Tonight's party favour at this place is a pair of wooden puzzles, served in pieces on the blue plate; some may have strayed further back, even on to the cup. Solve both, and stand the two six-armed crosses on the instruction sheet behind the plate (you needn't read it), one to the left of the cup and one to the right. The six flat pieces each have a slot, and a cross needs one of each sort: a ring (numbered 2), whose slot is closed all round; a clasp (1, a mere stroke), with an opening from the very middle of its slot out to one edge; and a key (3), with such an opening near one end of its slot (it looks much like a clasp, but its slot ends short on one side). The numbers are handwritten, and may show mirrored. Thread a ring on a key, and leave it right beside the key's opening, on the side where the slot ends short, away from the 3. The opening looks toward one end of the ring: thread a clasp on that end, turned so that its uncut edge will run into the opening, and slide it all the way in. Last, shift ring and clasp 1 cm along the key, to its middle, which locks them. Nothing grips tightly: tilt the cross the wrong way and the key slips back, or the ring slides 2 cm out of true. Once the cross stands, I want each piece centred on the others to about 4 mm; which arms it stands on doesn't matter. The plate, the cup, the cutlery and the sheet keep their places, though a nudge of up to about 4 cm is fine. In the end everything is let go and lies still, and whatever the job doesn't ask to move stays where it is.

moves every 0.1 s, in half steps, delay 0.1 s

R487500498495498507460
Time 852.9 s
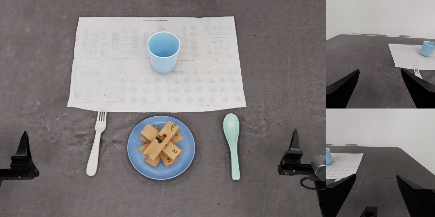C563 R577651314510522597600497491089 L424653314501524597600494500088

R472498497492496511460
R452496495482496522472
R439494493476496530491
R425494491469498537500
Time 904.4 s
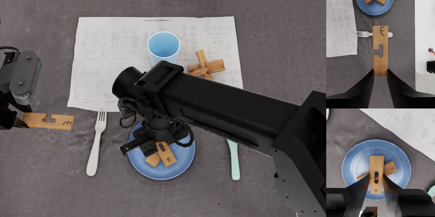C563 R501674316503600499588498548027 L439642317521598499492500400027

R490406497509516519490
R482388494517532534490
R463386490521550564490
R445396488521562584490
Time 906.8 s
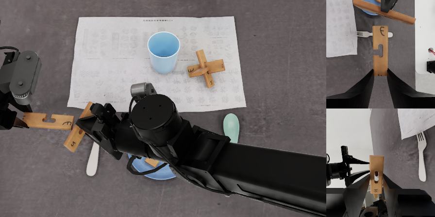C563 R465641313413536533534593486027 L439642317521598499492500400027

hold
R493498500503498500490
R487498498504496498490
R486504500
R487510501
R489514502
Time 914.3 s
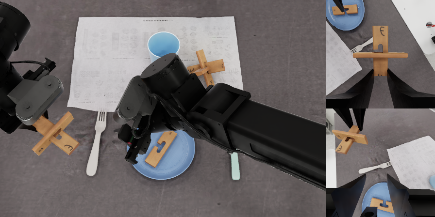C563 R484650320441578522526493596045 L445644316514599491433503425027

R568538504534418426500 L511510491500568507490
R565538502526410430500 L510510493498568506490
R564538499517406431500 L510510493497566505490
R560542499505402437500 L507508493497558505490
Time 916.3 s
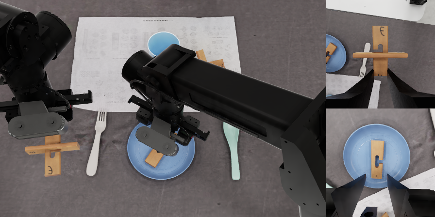C563 R504671323501600501414500552045 L450647314501599485401499487027

hold
R500512500
R500528500
R499530502
R498526503
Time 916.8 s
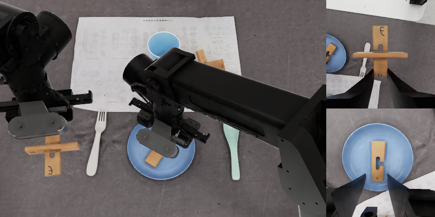C563 R504675322501600500414501552045 L450647314501599485401499487027

R497514505
R498506503
R498502503
hold
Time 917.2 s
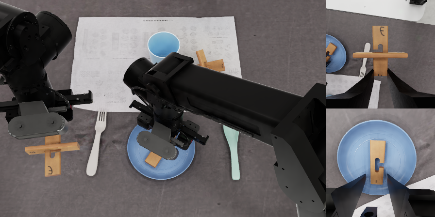C563 R504677323501600501415500552045 L450647314501599485401499487027

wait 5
R500500500500502500460
R500500500500502500460
R500500500500500500470
R500500500500500500474
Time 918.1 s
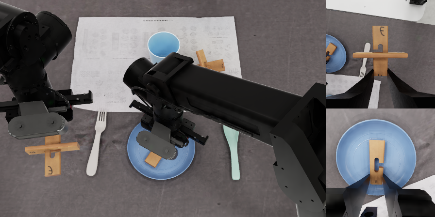C563 R504677323501600501415500552027 L450647314501599485401499487027

R500498500500500500474
R500496500500500500474
R498470499
R500446497
R496412492504510508490
R493388485507520517490
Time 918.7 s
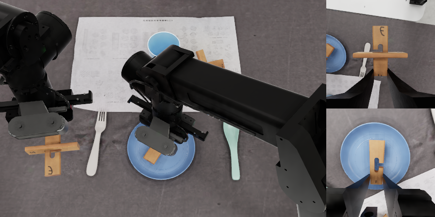C563 R504669323499600502416498554027 L450647314501599485401499487027

R480388476513546544490
R470402469517566566490
R449424461509570580490
R431438458502568590490
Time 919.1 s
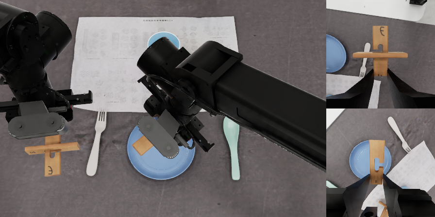C563 R500650317468593517445467577027 L450647314501599485401499487027

R427462458492556587490
R428472463488546582490
R428478473483536576490
R431476480481528575490
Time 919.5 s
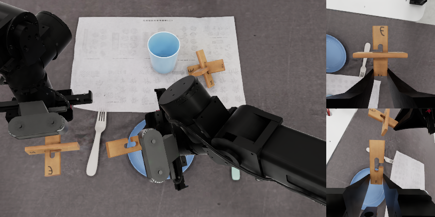C563 R489649307434571525490459591027 L450647314501599485401499487027

R434476490479520571490
R437476492480516566490
R437480499484510553490
R437486502488506541490
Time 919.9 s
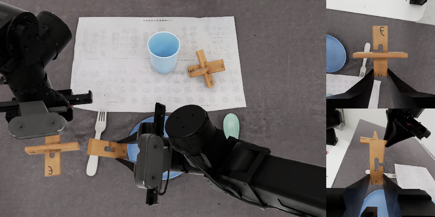C563 R478650305415547524513473596027 L450647314501599485401499487027

R444490509494504525490
R451494510500504514490
R471488509504504508490
R487484508505504506490
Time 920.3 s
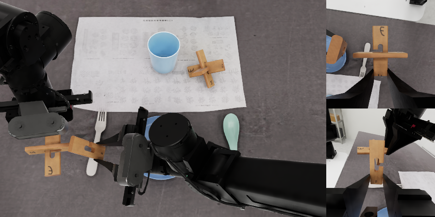C563 R470652305411540523516478596027 L450647314501599485401499487027

R496484509504504505490
R497486508504504505490
R498488506502502504490
R498488506
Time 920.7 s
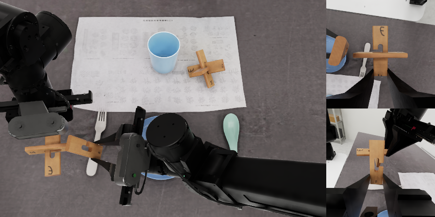C563 R469651306411539524516478596027 L450647314501599485401499487027

R498490503
R498492503
R500494503
R500496503
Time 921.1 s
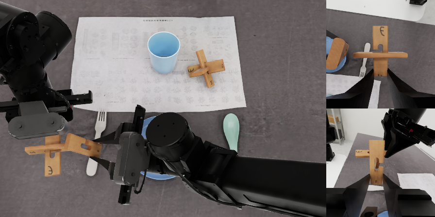C563 R469650306411538525517478596027 L450647314501599485401499487027

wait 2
R492502501500502503490
R483506503498502506490
R483510503
R486510502
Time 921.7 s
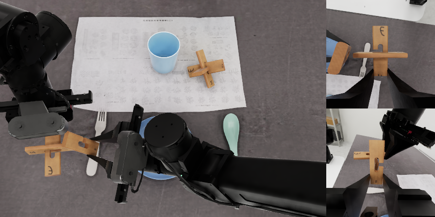C563 R467650307410536526519478596027 L450647314501599485401499487027

R492504504
R497504508
R500506507495492497490
R501510506492484497490
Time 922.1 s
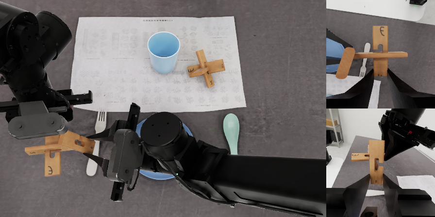C563 R466650308410535525518479596027 L450647314501599485401499487027

R500518500488470496490
R499522494483458496490
R499526492483456500490
R500528490484458506490
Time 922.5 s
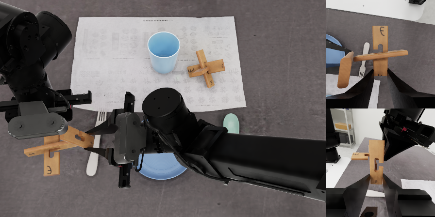C563 R465651311406535503498487599027 L450647314500599485401498487027

R494528488487468518490
R488522489490478527490 L504500501
R483512490492488536490 L504500501
R481506492492494539490 L504498501
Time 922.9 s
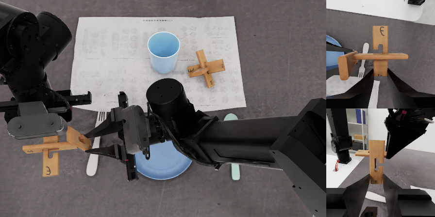C563 R464655310403519487485492599027 L449647314499599485401497487027

R480500490492496536490 L506498502
R479496488491496530490 L507500500
R487498488494498515490 L506500502
R493500490497498505490 L508500503
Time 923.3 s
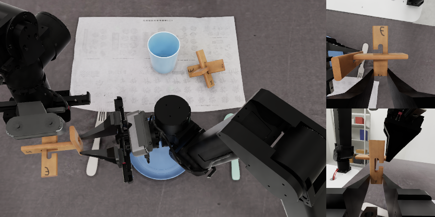C563 R461655309401500485485493599027 L449647314498599484401496487027

R495500494 L509500504
R495502494 L508500503
R493502493 L508500503
R493502493 L508500503
